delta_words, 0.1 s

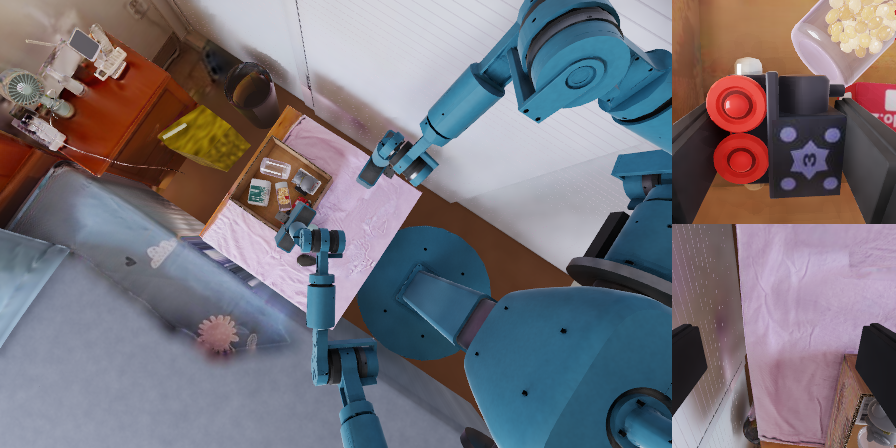R 110 893 211, 0 100 8, -55 7 -83, 72. L -152 999 64, -27 94 23, 56 -4 83, 48. Camera 1052, 0 100 5, 100 0 0

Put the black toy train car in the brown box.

R right 0 tipaway 0 L down 4 tipaway 0 close 13
